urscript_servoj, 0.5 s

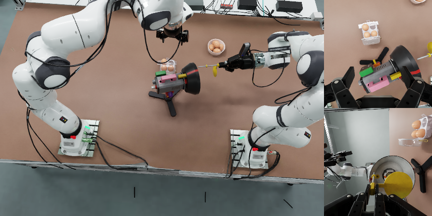R joints -30 6 24 -145 73 84 -57, 356 -287 280, -18 98 -1, -7 -2 -100, 15. L joints -29 11 -30 -88 11 105 -54, 376 -11 420, 16 -7 -98, -15 -99 5, 88. Camera -302 10 1276, 36 1 -93, 6 -100 1
servoj([-0.5247, 0.1049, 0.4153, -2.5389, 1.2810, 1.4737, -1.0033]) # right
rq_move(213) # right
servoj([-0.5116, 0.1925, -0.5290, -1.5315, 0.1890, 1.8374, -0.9409]) # left
rq_move(0) # left

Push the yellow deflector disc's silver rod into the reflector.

servoj([-0.4559, 0.1421, 0.4782, -2.5588, 1.3091, 1.4984, -1.1119]) # right
rq_move(254) # right
servoj([-0.6033, 0.3588, -0.5880, -1.4184, 0.2829, 1.6974, -0.6632]) # left
